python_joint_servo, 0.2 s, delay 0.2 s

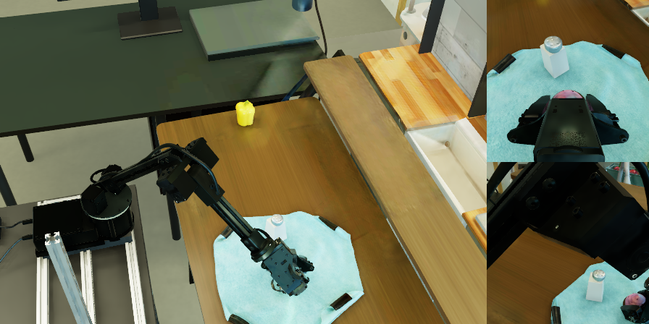R joints -43 46 -4 44 78 -138, 325 -161 37, 21 71 -67, 96 -29 -1, 49. Camera 76 -806 1030, 17 68 -72, 97 -24 0
arm.servo_j([-0.743, 0.805, -0.071, 0.769, 1.359, -2.407])
arm.gripper.move(0.049)

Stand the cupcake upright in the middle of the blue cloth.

arm.servo_j([-0.748, 0.806, -0.063, 0.774, 1.330, -2.421])
arm.gripper.move(0.038)
